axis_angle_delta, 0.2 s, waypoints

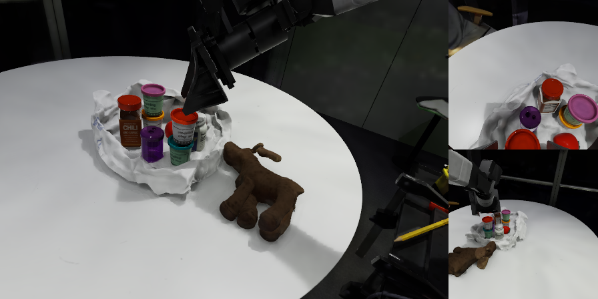R 511 144 142, 56 61 -56, 74 -67 1, 63. Camera 201 482 360, 45 -69 -56, -78 -61 14

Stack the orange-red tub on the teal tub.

position: -2.8 -1.7 4.4; rotation: -0.19 0.23 -0.95 9.6; gripper: 7.4
